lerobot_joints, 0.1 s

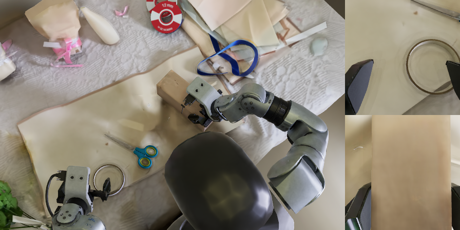R joints -38 -47 22 -13 81 65 -30, 292 -141 40, 49 18 -85, 33 -94 -1, 63. L joints -10 21 20 -28 27 54 -74, 257 193 49, 58 -43 -70, -58 -81 2, 82. Camera -2 105 961, 32 -18 -93, -49 -87 0
{"right_j1.pos": -38.1, "right_j2.pos": -47.4, "right_j3.pos": 21.8, "right_j4.pos": -12.6, "right_j5.pos": 81.5, "right_j6.pos": 64.8, "right_j7.pos": -30.3, "right_grip.pos": 77, "left_j1.pos": -10.2, "left_j2.pos": 20.9, "left_j3.pos": 19.5, "left_j4.pos": -28.3, "left_j5.pos": 26.5, "left_j6.pos": 54.1, "left_j7.pos": -74.3, "left_grip.pos": 100}

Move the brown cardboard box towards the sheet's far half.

{"right_j1.pos": -37.9, "right_j2.pos": -48.1, "right_j3.pos": 20.6, "right_j4.pos": -13.7, "right_j5.pos": 83.7, "right_j6.pos": 65.8, "right_j7.pos": -31.7, "right_grip.pos": 70, "left_j1.pos": -10.2, "left_j2.pos": 20.9, "left_j3.pos": 19.5, "left_j4.pos": -28.3, "left_j5.pos": 26.5, "left_j6.pos": 54.1, "left_j7.pos": -74.3, "left_grip.pos": 100}
